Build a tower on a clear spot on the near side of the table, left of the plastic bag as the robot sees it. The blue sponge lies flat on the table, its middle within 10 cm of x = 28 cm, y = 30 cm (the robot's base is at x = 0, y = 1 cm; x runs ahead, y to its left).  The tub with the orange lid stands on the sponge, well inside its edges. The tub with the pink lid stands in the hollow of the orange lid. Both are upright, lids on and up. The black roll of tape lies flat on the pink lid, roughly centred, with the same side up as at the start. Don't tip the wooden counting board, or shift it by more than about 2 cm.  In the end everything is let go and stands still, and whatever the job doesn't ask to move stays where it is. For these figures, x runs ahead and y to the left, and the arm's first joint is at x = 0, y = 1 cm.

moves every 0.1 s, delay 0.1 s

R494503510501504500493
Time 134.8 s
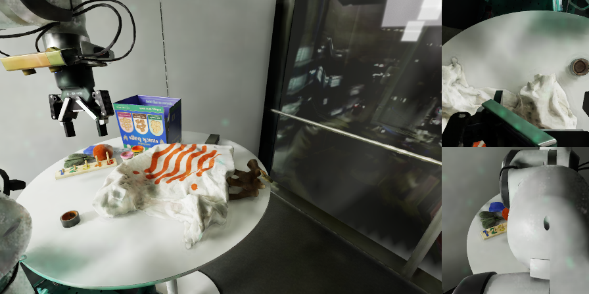C526 R423558370509596475403514519088e406470270

R488506519502508500493
R480509532503512499494
R474510541503515499500
R471510547503517500500
R478507538502514501500
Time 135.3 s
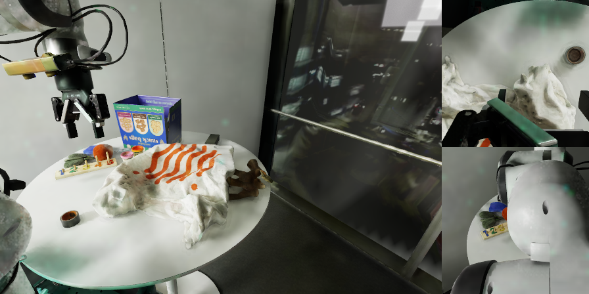C526 R418561376509597477405515529081e407468274

R479507539502514501500
R479507541502516501500
R475508546503518501500
R478506539502514501500
R477508540502515501500
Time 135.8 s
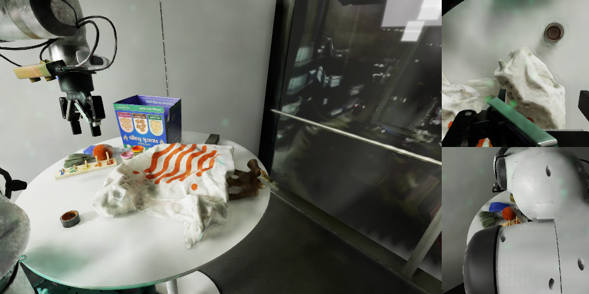C526 R411565389506598479412515545080e408466287

R475508543503516501500
R473509547504518501500
R477507539503514501500
R477507540502515501500
R477508542502516500500
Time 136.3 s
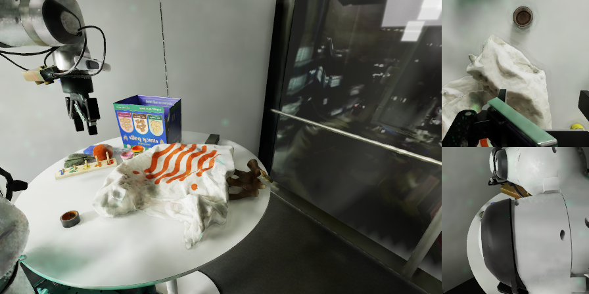C526 R403568401503598482421513560080e411466299

R475508547503517500500
R481507540503514499500
R480508541503514499500
R480509543503515499500
R476509547503516499500
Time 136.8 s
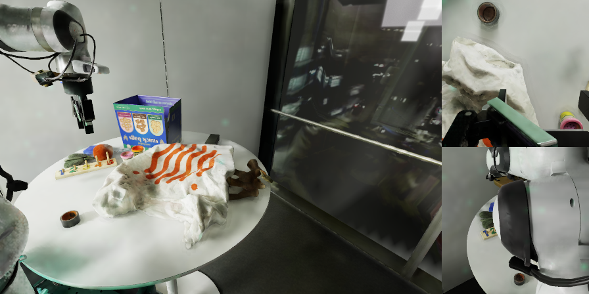C526 R396572414500599485433511573080e414467311

R480507540502513499500
R478508541502514499500
R476509544503515499500
R473510548504517499500
R477508540503513500500
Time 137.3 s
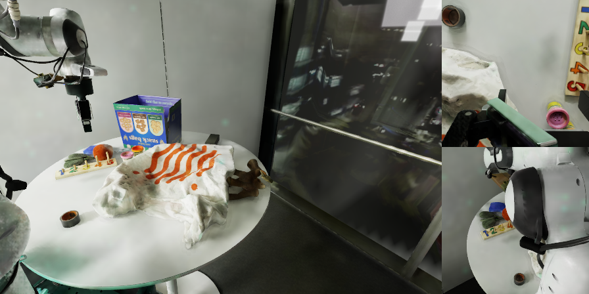C526 R389575426500599488447510584080e417471323

R476509541503514500500
R476509543503515500500
R474510548504517499500
R478508541503514499500
R478510542503514499500
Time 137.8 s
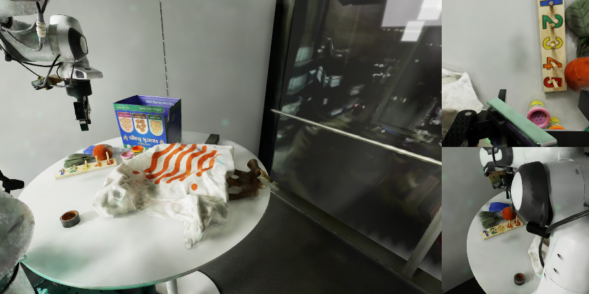C526 R381579439499600492462507592080e418476335

R478511544503515499500
R476511548504517499500
R480509541503514499500
R479511541503514499500
R481510540503513499500
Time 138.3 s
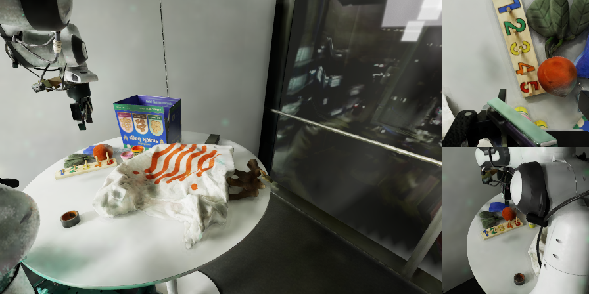C526 R373583451499600496478504598080e416484346

R482509538503513499500
R484508535502512499500
R487506530502510499500
R490505525501508498500
R492504520500506498500
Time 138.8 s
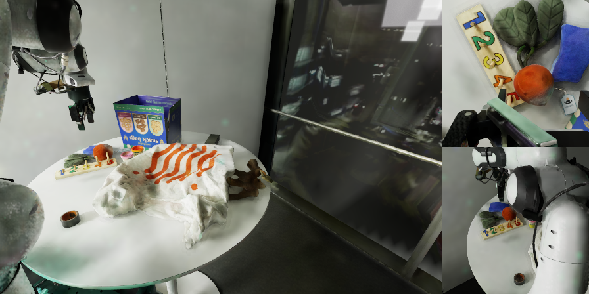C526 R367587462498600499491501600080e413491354

R494503516500505498500
R496503514500505498500
R497502513500504498500
R497502512500504498500
R497502512500504498500
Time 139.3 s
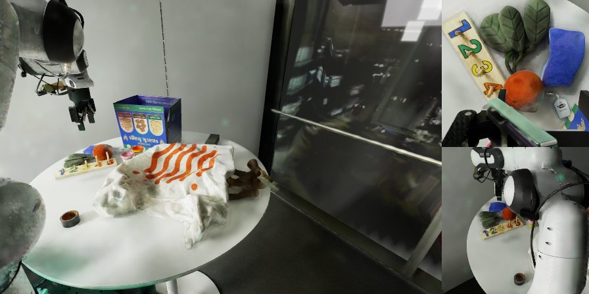C526 R365589466498600500496500600080e411496358

R498501509500503498500
R500500507499502498500
R501498505
R502497504
R502497504
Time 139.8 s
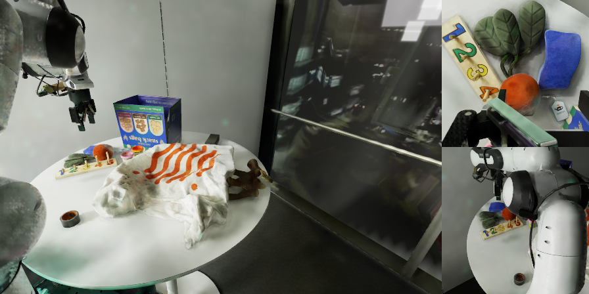C526 R364590468498600500497500600080e410498359

R502497503
R501498503
R500499502
hold
hold
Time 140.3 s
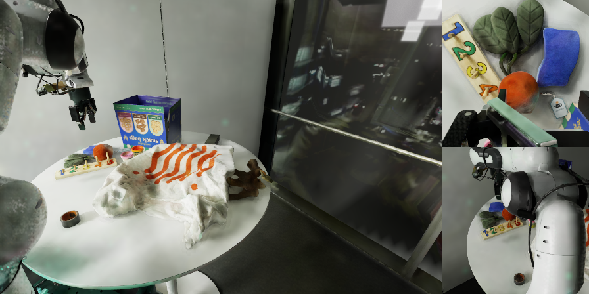C526 R364589469500600500498500600080e409499360

hold
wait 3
R499507504
R498515508
R495528515500501500500
R493538521
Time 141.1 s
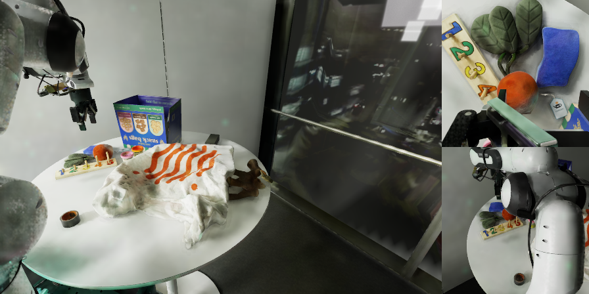C526 R365591470500600499498501600080e409501361

R492537521501502500500
R490540524
R490541526502502501500
R490536526502502502500
R491535525502502502500
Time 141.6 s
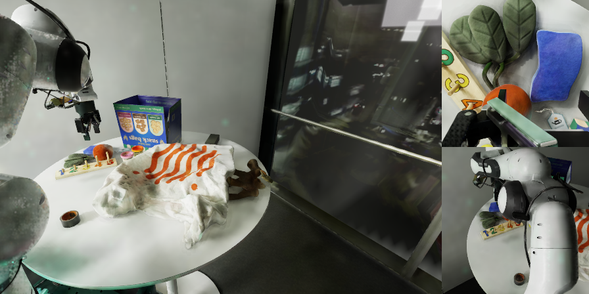C526 R363605475502600498500502600080e406512367

R492533523503501502500
R493529521503501502500
R493525519503501501500
R494517517503500501500
R495514515503500501500
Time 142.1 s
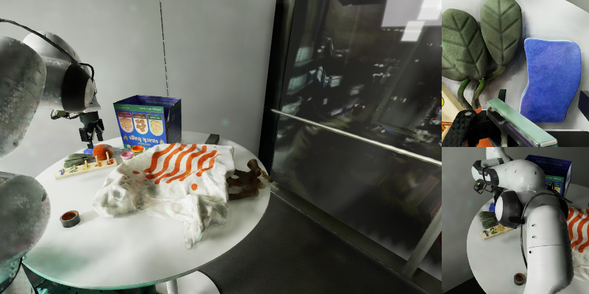C526 R362617479501600498502502600080e403524371

R496512512
R497511510
R498510509
R498510509
R499510508
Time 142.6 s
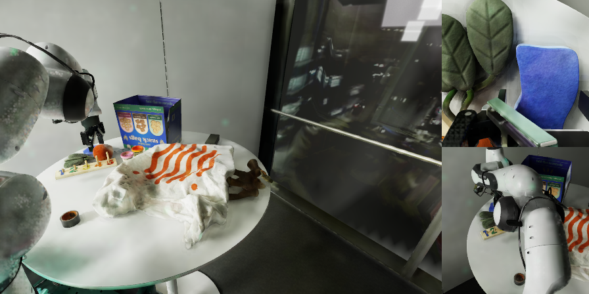C526 R361622481501600498502501600080e401529372

R499509508
R499506507
R499503507
R499501506
R499500506
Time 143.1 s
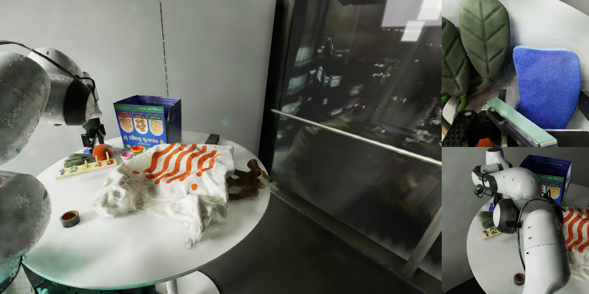C526 R360624482501600499503501600080e400532373

R499500505
R499500505
R499501505
R499501504
R499501503
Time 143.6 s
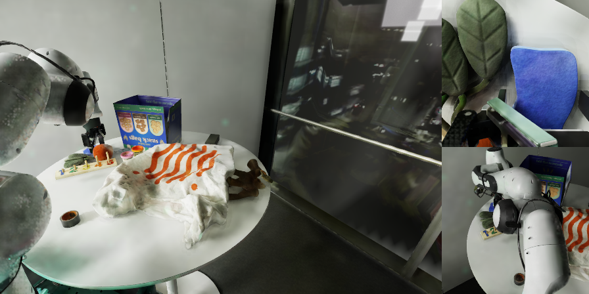C526 R360624483501600499503501600080e400532373

R499501502
hold
hold
hold
hold
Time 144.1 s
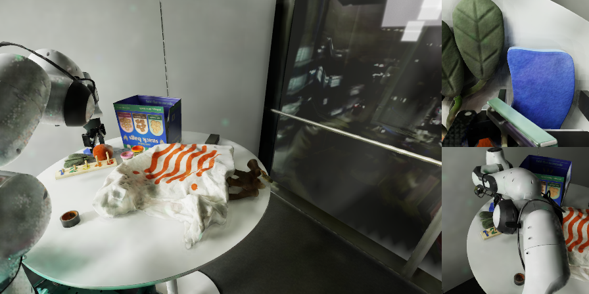C526 R360624484501600500502500600080e400533373

R500500500499500501460
R500500500499500501460
R500500499499500501460
R500500498499501501460
R500500497499501501460
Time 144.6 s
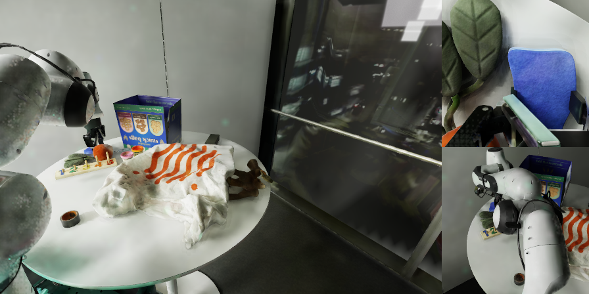C526 R360624484500600501501499600058e400533373

R500500497499501501460
R500500497499501500460
R500500498
R501500498
R501500498
R501500498
R501491498
R501482498
R501461499
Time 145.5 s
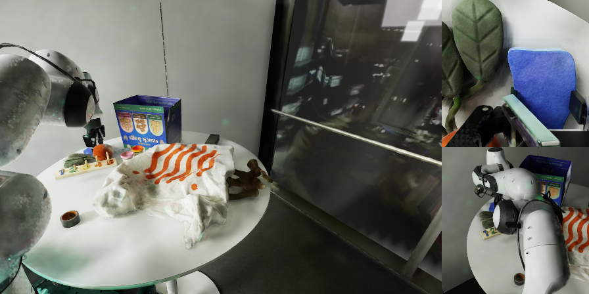C526 R360624484500600500502500600058e400532373

R501442499
R501426493
R500419488
R502437472
R505459457
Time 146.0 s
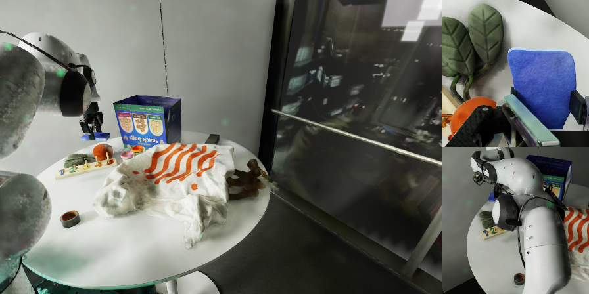C526 R360604485499600501503499600058e401524371

R509479444
R512492439
R513498435
R514500433
R511499445
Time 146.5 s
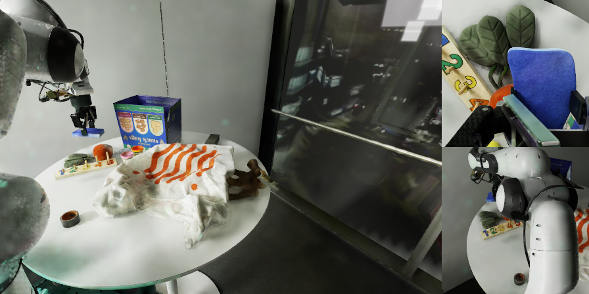C526 R361597471499600499501501600058e406505363

R511498445
R510497444
R510498440
R508497451
R509496450
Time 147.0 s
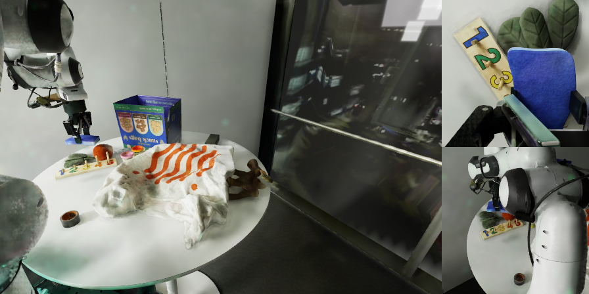C526 R364599455500600498502502600058e409491353

R509496448
R509497444
R507497454
R508497452503500500490
R508498450503500500490
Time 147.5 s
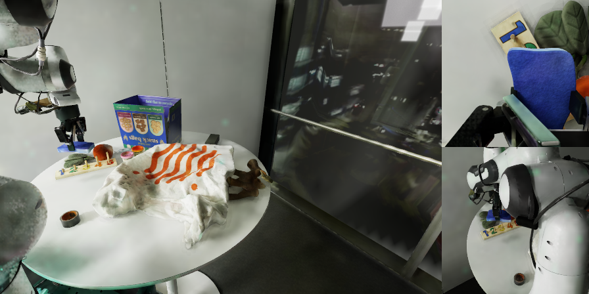C526 R366599440500600497502503600058e411482343

R509500445503500500490
R508499455503500500490
R509501454504500500490
R509503453504500500490
R510506448504499500490
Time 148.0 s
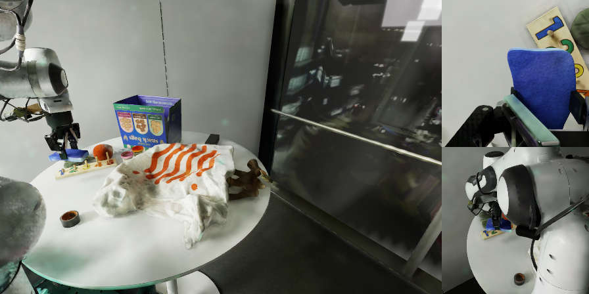C526 R367601426499600497503503600058e411475333

R509504457503499499490
R509508457503499499490
R509512458504499499490
R509515457504499500490
R509522458504499500490
